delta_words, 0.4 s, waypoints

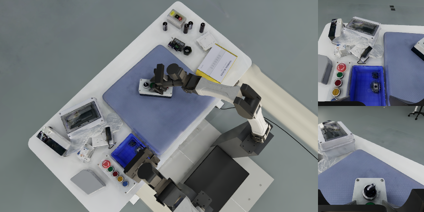R -37 1174 396, -89 44 8, 9 0 100, 49. L -80 1041 18, -57 63 53, 67 -2 74, 73. Camera 1292, 0 97 24, 100 0 0

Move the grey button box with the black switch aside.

R right 10 down 28 near 3 tipnear 2 cw 1 tipright 3 close 49 L right 0
